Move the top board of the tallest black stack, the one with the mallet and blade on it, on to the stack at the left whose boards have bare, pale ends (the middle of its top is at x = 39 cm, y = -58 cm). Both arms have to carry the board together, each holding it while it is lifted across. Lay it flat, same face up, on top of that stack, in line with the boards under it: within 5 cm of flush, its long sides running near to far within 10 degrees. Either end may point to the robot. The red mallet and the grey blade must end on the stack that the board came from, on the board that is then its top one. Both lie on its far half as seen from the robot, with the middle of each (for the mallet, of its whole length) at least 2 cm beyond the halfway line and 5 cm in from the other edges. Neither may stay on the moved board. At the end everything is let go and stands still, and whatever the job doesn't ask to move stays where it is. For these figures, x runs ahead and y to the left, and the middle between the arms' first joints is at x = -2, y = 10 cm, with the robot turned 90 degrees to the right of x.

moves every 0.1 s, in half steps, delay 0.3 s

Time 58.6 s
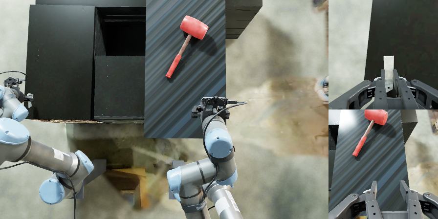C586 R543774275503589546600498496047 L309894292501600500599499514017

L585388528500506500490
L598392532500512502490
L615408539500516502490
L621418540500520502490
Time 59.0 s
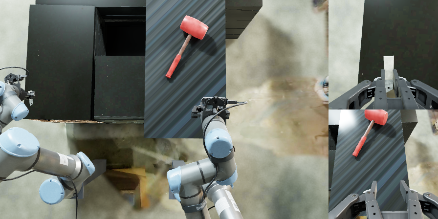C586 R543774275503589546600498496047 L319879295501600500599499513017

L628428543500522500490
L630428543500522500490
L630430543500522500490
L630428543500522500490
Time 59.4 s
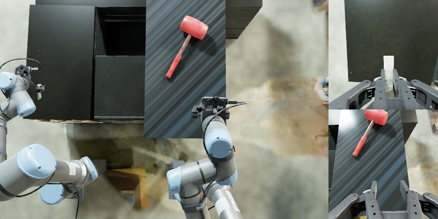C586 R543774275503589546600498496047 L339862302500600500600500503017

L630430543500524500490
L630430543500524500490
L630430543500524500490
L630430543500522500490
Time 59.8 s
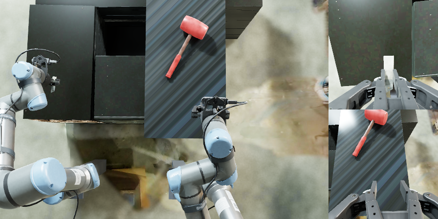C586 R543774275503589546600498496047 L363850309500600500599500489017

L632432543500522500490
L632434543500522500490
L634438542500522500490
L636444542500520500490
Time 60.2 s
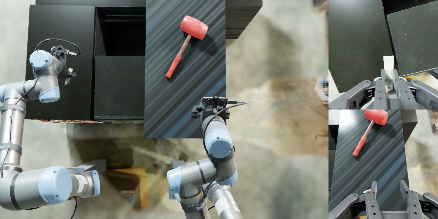C586 R543774275503589546600498496047 L387837317500600500597500474017

L640454539500516500490
L641462539500514500490
L645474539500510500490
L647480538500508500490
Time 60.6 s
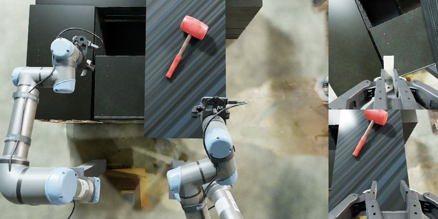C586 R543774275503589546600498496047 L411826325500600500592500462017

L649490536
L649496536498504500490
L649504534
L649506534
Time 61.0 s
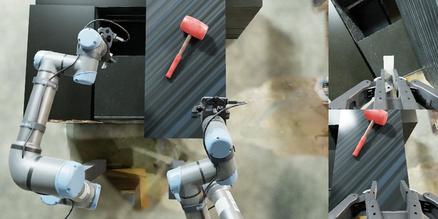C586 R543774275503589546600498496047 L438820332500600500590500456017

L651508534
L651508534
L647516532
L640526531
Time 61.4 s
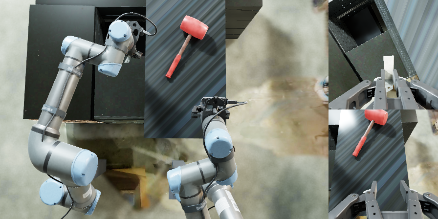C586 R543774275503589546600498496047 L465820338500600500589500455017

L603552525
L569570518
L530568510
L519554507
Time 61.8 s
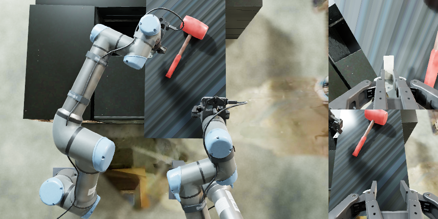C586 R543774275503589546600498496047 L490823344500600500589500455017

L505528503
L502516500
L500504498
L502502500
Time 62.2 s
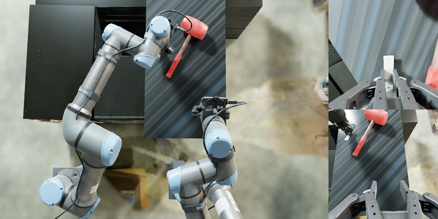C586 R543774275503589546600498496047 L497833346500600500589500455017

L502502500
L502502500
hold
L500502500500500502523
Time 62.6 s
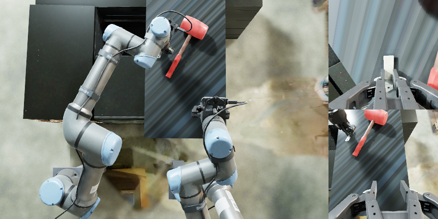C586 R543774275503589546600498496047 L497834346500600500589500455017

L500500500500500502523
L500496500500500500523
L500494500500500500514
L498476498
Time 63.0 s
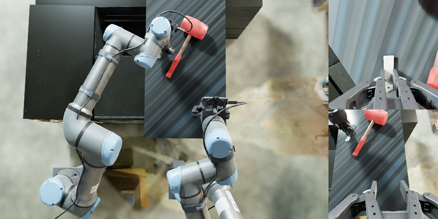C586 R543774275503589546600498496047 L497834346500600500589500455021

L496460499
L491436491
L484416488
L459406468
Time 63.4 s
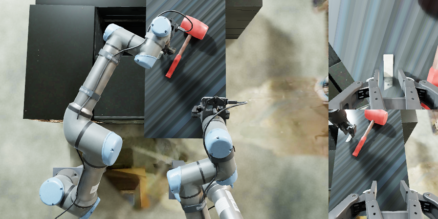C586 R543774275503589546600498496047 L497833346499600499589500455040

L436408451
L413424432
L406436427
L413450432
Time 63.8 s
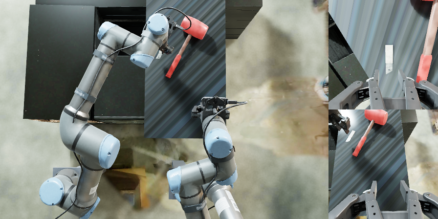C586 R543774275503589546600498496047 L493820342499600499589500455040

L424454439
L443464456
L452472463
L475484482
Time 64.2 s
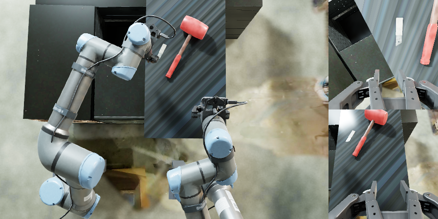C586 R543774275503589546600498496047 L477809329499600499589500455040

L489492492
L498496502
hold
hold
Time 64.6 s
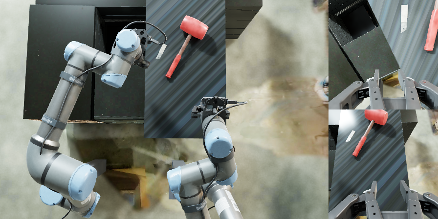C586 R543774275503589546600498496047 L470805324499600499589500455040

hold
hold
hold
hold
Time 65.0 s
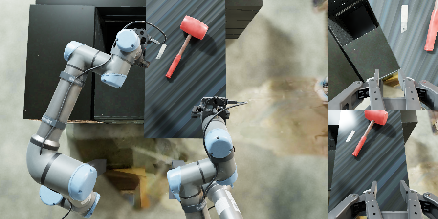C586 R543774275503589546600498496047 L470805324499600500589500455040

hold
hold
hold
hold
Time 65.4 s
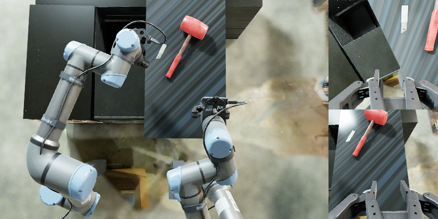C586 R543774275503589546600498496047 L470805324499600500589500455040

hold
hold
hold
hold
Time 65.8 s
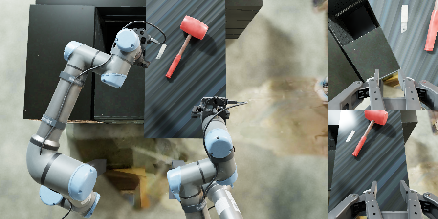C586 R543774275503589546600498496047 L469805324499600500589501455040

done
